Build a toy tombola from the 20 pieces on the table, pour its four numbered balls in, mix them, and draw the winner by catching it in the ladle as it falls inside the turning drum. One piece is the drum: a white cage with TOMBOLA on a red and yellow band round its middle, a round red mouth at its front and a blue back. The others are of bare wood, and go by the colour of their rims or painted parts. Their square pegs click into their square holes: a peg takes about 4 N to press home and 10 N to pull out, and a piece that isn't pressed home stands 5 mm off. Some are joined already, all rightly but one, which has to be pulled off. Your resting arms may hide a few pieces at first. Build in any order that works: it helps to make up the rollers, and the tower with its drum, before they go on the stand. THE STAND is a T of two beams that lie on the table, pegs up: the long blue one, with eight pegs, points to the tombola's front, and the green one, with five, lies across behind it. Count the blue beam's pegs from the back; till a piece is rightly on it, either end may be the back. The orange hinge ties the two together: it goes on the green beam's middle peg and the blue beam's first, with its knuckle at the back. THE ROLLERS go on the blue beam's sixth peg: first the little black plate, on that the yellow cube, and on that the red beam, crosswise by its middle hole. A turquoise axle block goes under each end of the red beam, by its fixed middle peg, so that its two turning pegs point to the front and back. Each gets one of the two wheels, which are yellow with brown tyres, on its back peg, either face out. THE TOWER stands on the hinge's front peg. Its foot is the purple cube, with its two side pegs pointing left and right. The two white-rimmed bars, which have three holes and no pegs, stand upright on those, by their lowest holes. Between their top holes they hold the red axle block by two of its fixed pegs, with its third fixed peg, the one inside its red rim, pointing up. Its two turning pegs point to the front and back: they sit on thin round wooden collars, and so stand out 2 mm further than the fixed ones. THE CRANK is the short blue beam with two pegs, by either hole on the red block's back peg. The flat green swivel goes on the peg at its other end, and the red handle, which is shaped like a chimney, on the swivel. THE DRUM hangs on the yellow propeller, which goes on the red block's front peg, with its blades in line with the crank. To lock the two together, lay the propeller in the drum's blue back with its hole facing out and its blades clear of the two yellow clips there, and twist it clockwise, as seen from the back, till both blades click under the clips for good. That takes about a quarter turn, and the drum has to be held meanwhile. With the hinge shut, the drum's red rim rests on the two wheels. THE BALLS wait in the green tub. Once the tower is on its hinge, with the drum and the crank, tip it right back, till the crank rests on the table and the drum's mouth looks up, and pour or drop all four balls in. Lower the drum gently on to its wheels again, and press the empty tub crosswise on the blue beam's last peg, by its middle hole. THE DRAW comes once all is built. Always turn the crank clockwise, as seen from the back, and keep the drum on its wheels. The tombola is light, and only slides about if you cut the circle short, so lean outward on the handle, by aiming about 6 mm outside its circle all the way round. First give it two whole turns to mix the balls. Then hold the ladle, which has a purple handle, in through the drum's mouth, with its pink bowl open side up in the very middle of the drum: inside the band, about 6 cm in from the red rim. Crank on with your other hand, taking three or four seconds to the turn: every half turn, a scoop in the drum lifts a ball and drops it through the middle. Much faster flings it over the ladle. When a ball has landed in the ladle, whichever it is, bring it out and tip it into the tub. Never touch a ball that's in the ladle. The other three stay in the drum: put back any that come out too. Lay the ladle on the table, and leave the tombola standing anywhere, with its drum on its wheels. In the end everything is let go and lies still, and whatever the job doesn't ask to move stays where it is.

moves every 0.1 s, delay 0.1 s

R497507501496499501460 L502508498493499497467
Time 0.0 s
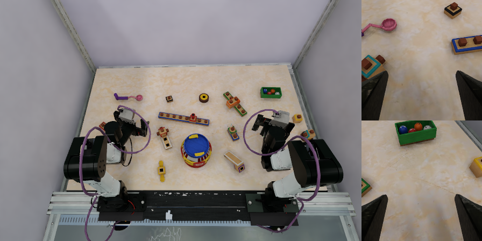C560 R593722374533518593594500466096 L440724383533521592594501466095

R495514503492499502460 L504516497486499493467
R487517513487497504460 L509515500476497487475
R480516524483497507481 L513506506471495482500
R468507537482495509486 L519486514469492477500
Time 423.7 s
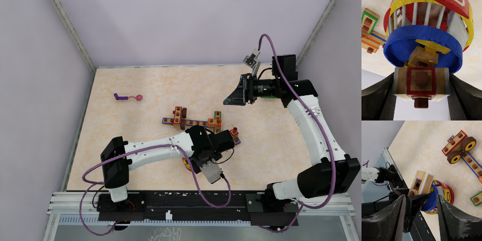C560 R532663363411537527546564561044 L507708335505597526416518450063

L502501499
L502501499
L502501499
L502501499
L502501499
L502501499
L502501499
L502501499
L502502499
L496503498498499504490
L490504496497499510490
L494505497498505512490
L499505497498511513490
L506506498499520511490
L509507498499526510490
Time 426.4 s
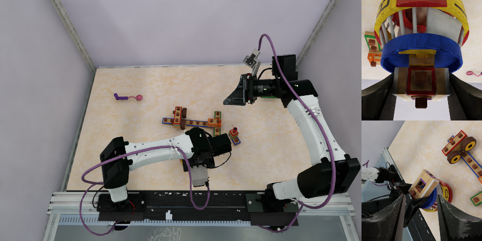C560 R532663363411537527546564561044 L505709335497597526401501486063

L505514492495503502490
L507506496498503500490
L509503497499503499490
L510499499501503498490
L510500499501503498490
L510500499500503498490
L510500499500503498490
L510500499501503498490
L510500499500502498490
L510500499500502498490
L510500499500502498490
L510500499501502498490
L510500499501502498490
L510500499500502498490
L510500499500502498490
L510500499500502498490
L510500499501502498490
L510500499500503498532
L509500498500503498532
L508499498500502498528
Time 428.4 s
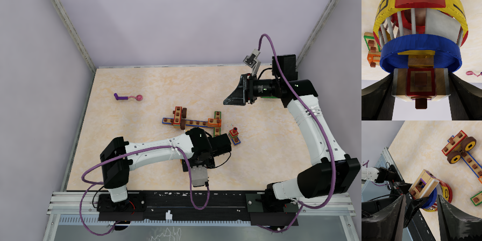C560 R532663363411537527546564561044 L504710335495597525401498487079

R500500501 L511496500501501495500
R501503502501501498518 L511492499502500495500
R501506504502502497518 L511488498502500495500
R503514506504505494513 L510480493502498495500
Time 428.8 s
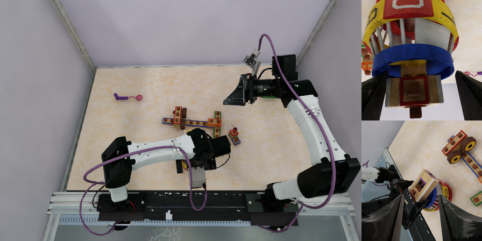C560 R532663363411537527546564561055 L502712334490597523401493487094

R505523509505507490500 L510472487502497495500
R508534509507510487500 L517457478500492488500
R509537508509511485500 L522445471499487482500
R510539505511511484500 L528447477494476469500
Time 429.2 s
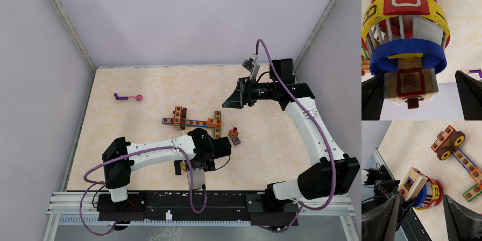C560 R534671364416544532554561558062 L500708330487597520402490483094

R512537505512511483500 L530453486489466458500
R514537506512511483500 L526461497486460452465
R515537506511511483500 L527461508486457448465
R517538506511511483500 L528464513485459448474
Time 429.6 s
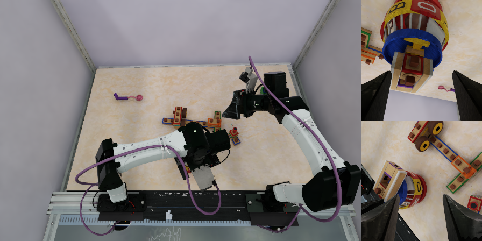C560 R536684362426554541567550555062 L501699326506599509411509455073

R518537505511511483500 L531464515484461448500
R519536504511511483500 L536462518484464446500
R520534504512511484500 L537457520485465445500
R522532504512511484500 L536452521486469442500
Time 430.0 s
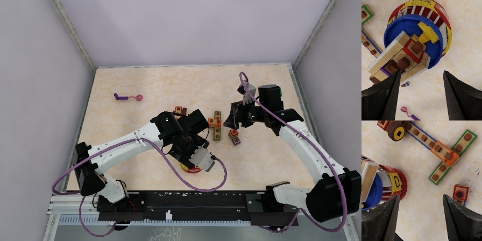C560 R541697360439563548578537551062 L498698329536593501445522420060

R523532504512511484500 L535446522487471441500
R524530504512511484500 L530443522489475439500
R525531503512510484500 L526440523490479438500
R526530502512510484500 L518443517493484438500
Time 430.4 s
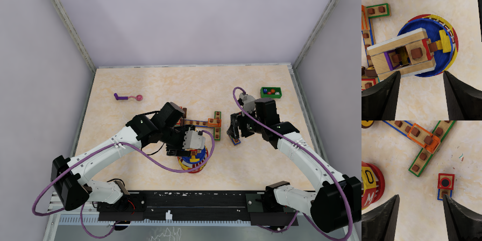C560 R546710357453568555586522546062 L497697333568574504486518403060

R526529502513510484500 L510443513496489439500
R523527502512509486500 L499452501499494444500
R521525502512508487500 L490458493503498448500
R513520505509506491500 L488467490507500458500
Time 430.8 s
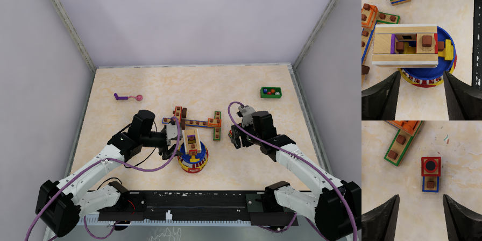C560 R553721353466571561591508541062 L492700334590542513514499401060

R506516507507503495500 L488474489509501468500
R502510508505502497500 L495471495512502478500
R502510506503501497500 L499471500514502485500
R503508504502501497500 L504467504515502490500
